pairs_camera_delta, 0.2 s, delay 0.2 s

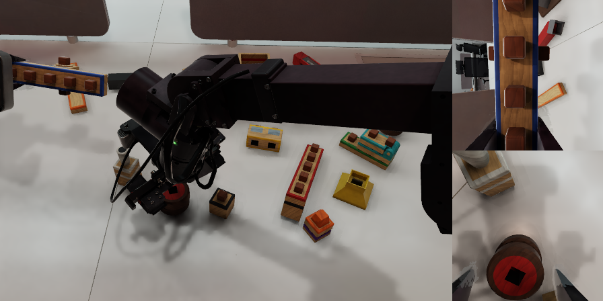R -81 61 601, -22 49 85, 71 -51 48, 73. L -319 -120 584, 50 -21 84, -12 94 31, 31. Camera 533, 2 -68 -74

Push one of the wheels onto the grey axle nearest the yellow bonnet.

R: position x=-2 y=+4 z=+9 grip=-40 | L: position x=+0 y=+0 z=+0 rotation rx=-0.1 ry=+0.0 rz=+0.0 grip=-31
